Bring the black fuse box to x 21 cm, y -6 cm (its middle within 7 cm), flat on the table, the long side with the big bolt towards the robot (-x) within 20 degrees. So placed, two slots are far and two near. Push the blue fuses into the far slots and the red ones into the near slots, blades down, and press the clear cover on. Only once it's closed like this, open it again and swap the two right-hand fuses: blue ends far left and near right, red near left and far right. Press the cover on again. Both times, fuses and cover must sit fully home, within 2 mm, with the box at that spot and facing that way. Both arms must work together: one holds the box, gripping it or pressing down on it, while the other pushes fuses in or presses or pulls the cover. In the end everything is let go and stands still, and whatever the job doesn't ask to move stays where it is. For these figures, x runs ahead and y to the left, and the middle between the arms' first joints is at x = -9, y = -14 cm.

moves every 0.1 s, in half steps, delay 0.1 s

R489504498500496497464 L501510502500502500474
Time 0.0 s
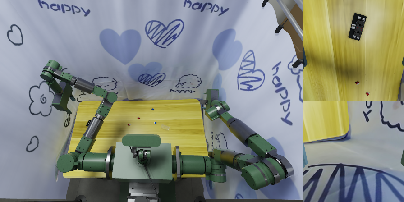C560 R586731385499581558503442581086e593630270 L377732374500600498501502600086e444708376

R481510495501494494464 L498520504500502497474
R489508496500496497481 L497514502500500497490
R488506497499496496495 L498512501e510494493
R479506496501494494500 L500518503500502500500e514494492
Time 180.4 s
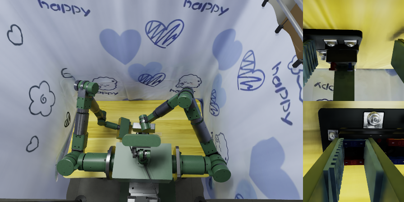C560 R489808356499600499400499505018e545673360 L475810359580560498502500600066e408686380

hold
R500500500500502500514
R500500500500502500510
hold
hold
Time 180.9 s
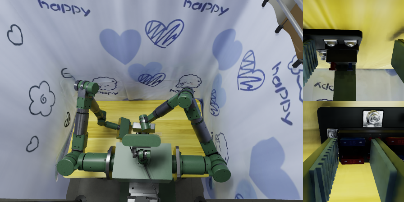C560 R489808356499600499400499506028e545673360 L475810359580560498502500600066e408686380

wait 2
R499496498
R499490498
R502482499
R503474500
R501482502
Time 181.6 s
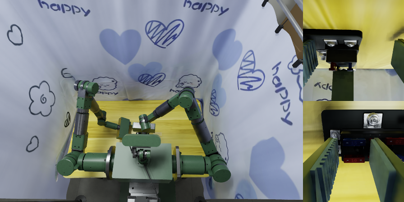C560 R489805355500600499400500506028e546672360 L475810359580560498502500600066e408686380

R504486502500500500540
R506482501500500500540
R503488500501500502540
R500496500501500502521
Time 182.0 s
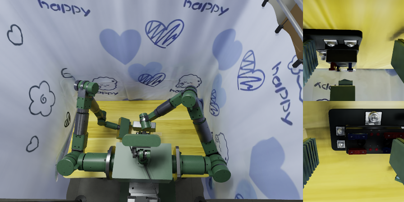C560 R490802355500600499400500506081e548670360 L475810359580560498502500600066e408686380

R500500500500500500505
hold
hold
R528502501499496498500e505482486
R592502505499492498500e517442457
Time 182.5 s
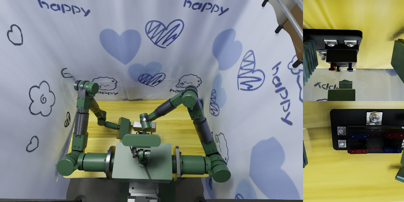C560 R491802355500600499400500505086e549668358 L475810359580560498502500600066e408686380

R635496512e527418434
R611490516e522436443
R546492510e509472473
R507496502
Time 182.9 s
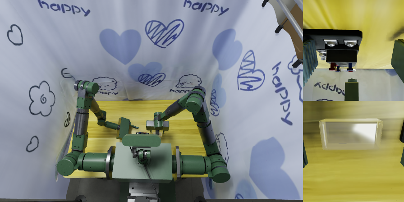C560 R513801358500600499400500502086e553656349 L475810359580560498502500600066e408686380

hold
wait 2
R500510497
R501518494501498502500
R501522492
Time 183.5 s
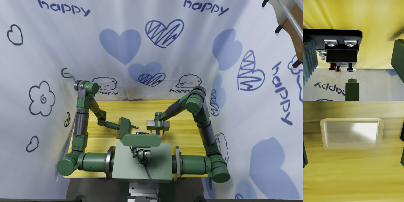C560 R513803357499600499400499502086e552656348 L475810359580560498502500600066e408686380

R501524492
R501520494e495516516
R500520497e500520523
R500524497
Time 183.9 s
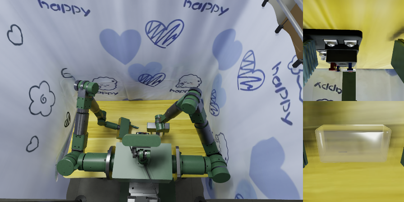C560 R513807356499600500400499502086e548658348 L475810359580560498502500600066e408686380

R500520497
R500512500
R500506500500500500468e511510517
R500502500500500500468e512508516
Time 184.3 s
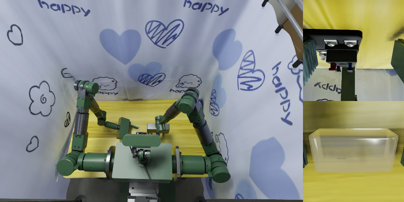C560 R513810356499600500400499502078e547660350 L475810359580560498502500600066e408686380

R500500500500500500485
R500500500500500500489
R500500500500500500489
R500500500500500500489
R500494500
R500486500
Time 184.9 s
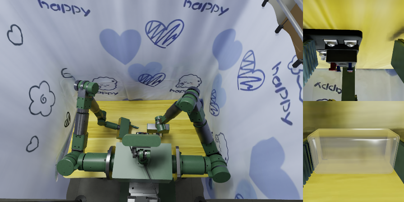C560 R513810356499600499400499502066e549661352 L475810359580560498502500600066e408686380

R497478500e534498515
R496474501e539498518
R494474499
R494472499
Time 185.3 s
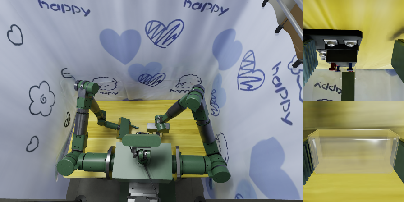C560 R513806356499600499400499502066e554660353 L475810359580560498502500600066e408686380

R497482500
R496482501
R496476501
R494474502
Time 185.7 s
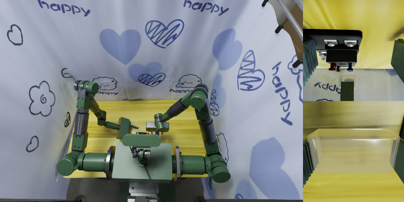C560 R512801355499600499400499502066e557658353 L475810359580560498502500600066e408686380

R496486501
hold
hold
hold
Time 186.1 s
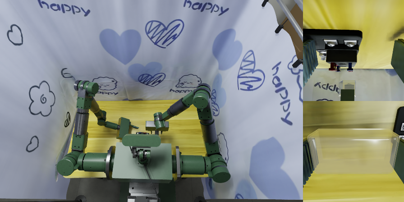C560 R511799356499600499400499502066e558657352 L475810359580560498502500600066e408686380

R493498500e493500498
R474494502497502500490e476498488
R450490503494504502490e457496477
R433490501494506505490e447498470
R426488499494506505490e446500468
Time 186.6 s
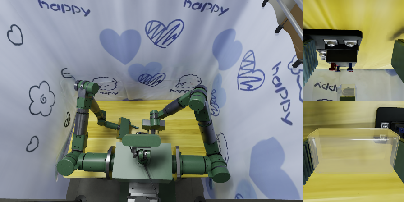C560 R501796356497600496400497504066e553657349 L475810359580560498502500600066e408686380

R433490498494504505490e454502472
R456494498496502505490e471502482
R484498499e488500491
hold
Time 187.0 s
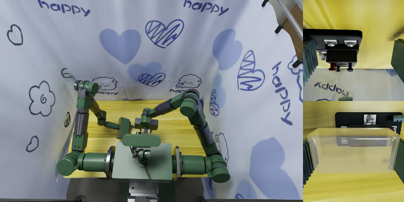C560 R491795356494600493400494506066e546657345 L475810359580560498502500600066e408686380

hold
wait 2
R494504499
R490508500
R491506502
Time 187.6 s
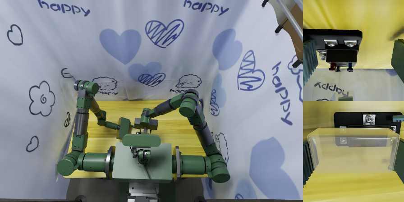C560 R490795356494600493400494506066e545657345 L475810359580560498502500600066e408686380

R493506500
R493508500e503514518
R493508500e506514521
R493506498
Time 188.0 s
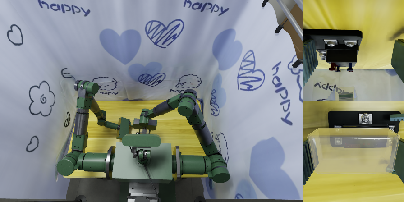C560 R489797356494600493400494506066e544659347 L475810359580560498502500600066e408686380

R494506499
R496506501
R496506501
R497504500e508512517
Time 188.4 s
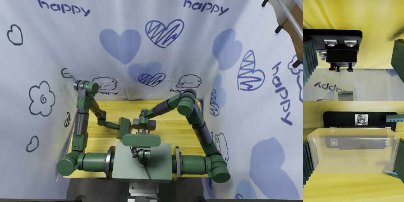C560 R487798356494600493400494506066e544661348 L475810359580560498502500600066e408686380

R497504500e510512520
R497504500
R497504500
R497504500
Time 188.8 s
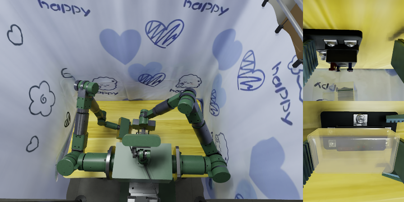C560 R487799356494600493400494506066e544662350 L475810359580560498502500600066e408686380

R498506501
R498504501e507510515
Re511510517
R499502498
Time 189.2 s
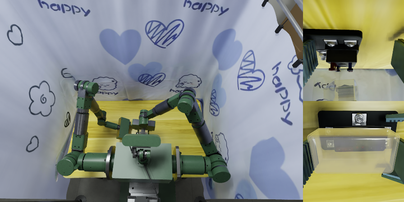C560 R486800356494600493400494506066e544664352 L475810359580560498502500600066e408686380

R497504500
R497504500
R497504500
R497504500e505510514
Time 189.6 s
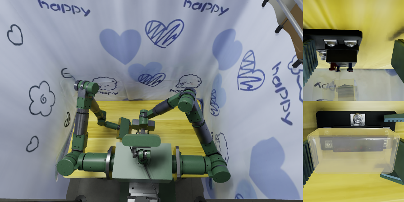C560 R486800356494600493400494506066e545665353 L475810359580560498502500600066e408686380

Re507510512
hold
hold
hold
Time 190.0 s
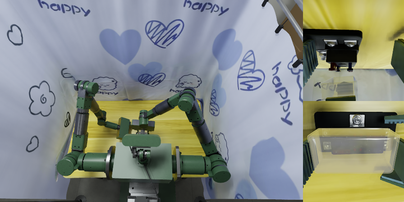C560 R486801356494600493400494506066e545666354 L475810359580560498502500600066e408686380

R497504502
R495508506
R498504504
R498506501
R497508500e504514515
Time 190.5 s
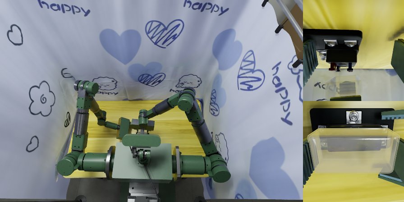C560 R485802357494600493400494507066e545667355 L475810359580560498502500600066e408686380

R498506501e508514517
R500506500
R500508500
R502508499
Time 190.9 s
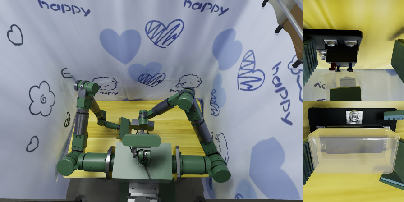C560 R485803357494600493400494506066e545669357 L475810359580560498502500600066e408686380

R502504499
R497502500e507510512
R496502498e507514515
R498502497
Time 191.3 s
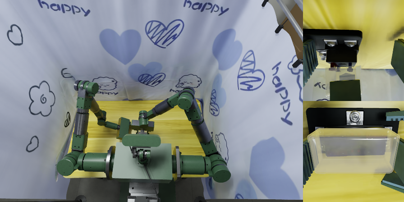C560 R485805356494600493400494506066e545670358 L475810359580560498502500600066e408686380

R499502498
R499502498
R499502498
R499504498
R497504500503502498490
R500504500505502496490e494508502
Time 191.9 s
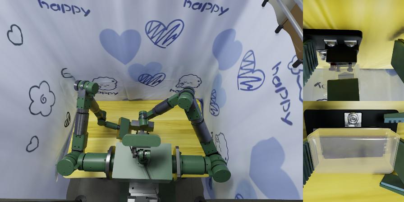C560 R484805356494600493400495507066e545671358 L475810359580560498502500600066e408686380

R500504500505500496490e499512508
R499504498
R500504500503498498490
R501504502504500495490
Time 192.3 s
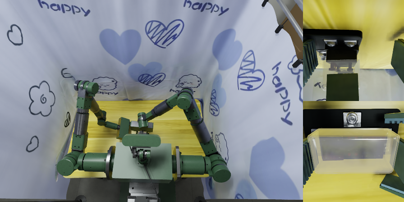C560 R484806356496600496400497506066e543672358 L475810359580560498502500600066e408686380

R501504502504500495490
hold
hold
Re506506508
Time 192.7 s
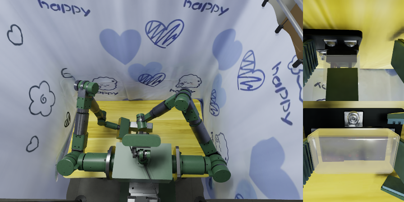C560 R484807356499600498400499506066e541672357 L475810359580560498502500600066e408686380

Re506506508
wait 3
R500502500
R500504500
R500504500502500499490
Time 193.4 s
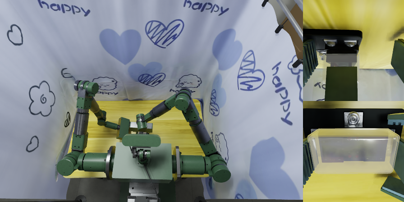C560 R484807356499600498400499506066e541673358 L475810359580560498502500600066e408686380

R500506500
R500506500e505514514
R500504500e511514517
R499502498500500500514
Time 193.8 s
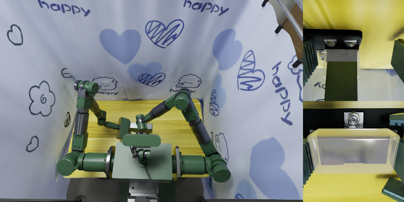C560 R484808356500600499400500506066e541674359 L475810359580560498502500600066e408686380

R500502500500500500512
hold
hold
hold
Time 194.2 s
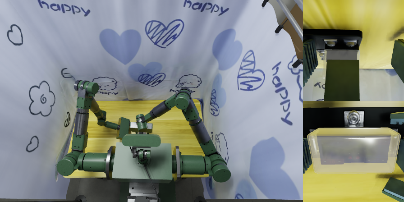C560 R484808356500600499400500506078e542674359 L475810359580560498502500600066e408685379

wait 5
R500490500 L499494498
R500478500 L499488498
R503474500 L497488500
R506474501 L497486500
R507474502 L498486501
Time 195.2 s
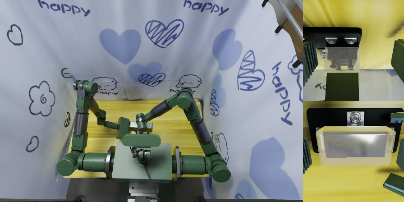C560 R485804356500600499400500506078e544673359 L474809359579561498503499600066e408683379

R508474501 L498486501
R506482501 L497490500
R510484503 L494488499
R515480503 L490486500
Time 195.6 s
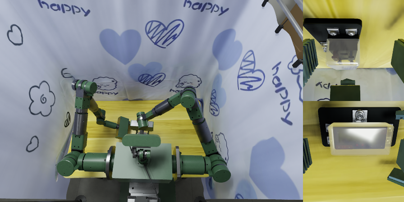C560 R486799356500600499400500506078e548670359 L474806359579561498503499600066e407681377

R518478504 L488484501
R518478504 L488484501
R515478503e513474485 L488484501
R515478503e511472479 L488484501
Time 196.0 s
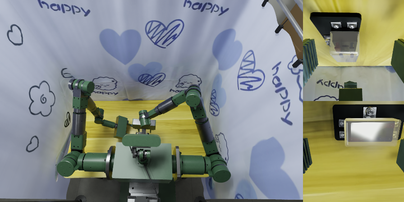C560 R490795357500600499400500506078e552666359 L471803359579561498503500600066e405677375

R514480505 L490486500
R515482503 L490484500
R518480504 L487480500
R518478504e513474480 L486478501
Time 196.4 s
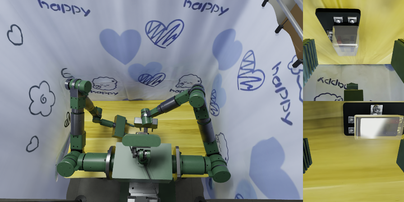C560 R494790358500600499400500506078e556661355 L468800359579561498503500600066e402673373

R518478504e509470473 L486476501
R518478507 L486478501
R516480505 L486478501
R517480502 L487478500
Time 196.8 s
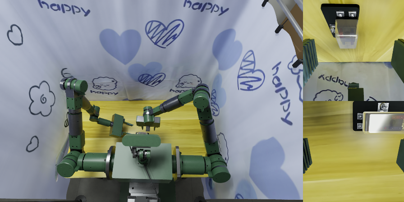C560 R497786359499600499400500506078e559657352 L465796359579562498503500600066e400668370

R515482503e506476475 L487478500
R512484503e500474470 L484478499
R514484505 L483476501
R512484503 L486476501
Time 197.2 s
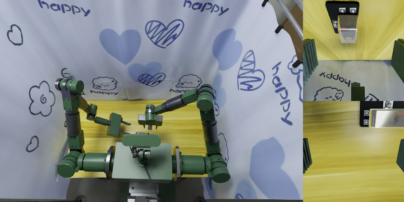C560 R500782359499600499400500506078e561653349 L462791359579562498503500600066e398664366

R507490502 L493484500
R503496500e494488482 L497494500
Re489490483
hold
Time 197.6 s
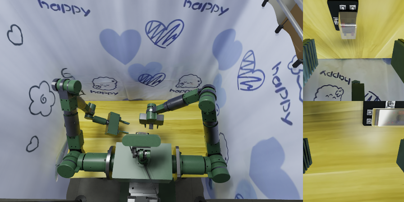C560 R502780360499600499400499506078e562651347 L460789359579562498503499600066e397661363

hold
hold
hold
hold
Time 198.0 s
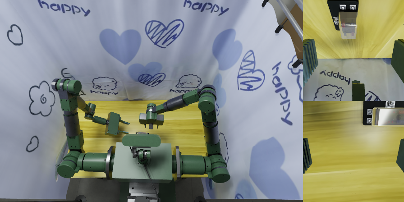C560 R502780360499600499400499506078e562651346 L460789359579562498503500600066e397661363

hold
hold
hold
hold
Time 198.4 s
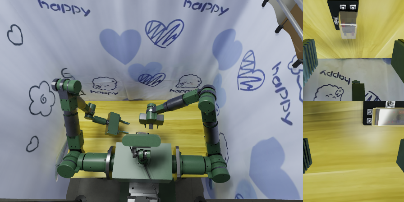C560 R502780360499600499400499506078e562651346 L460789359579562498503500600066e397661363

hold
hold
hold
hold
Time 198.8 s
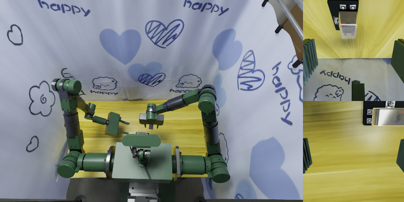C560 R502780360499600499400499506078e562651346 L460789359579562498503500600066e397661363

done
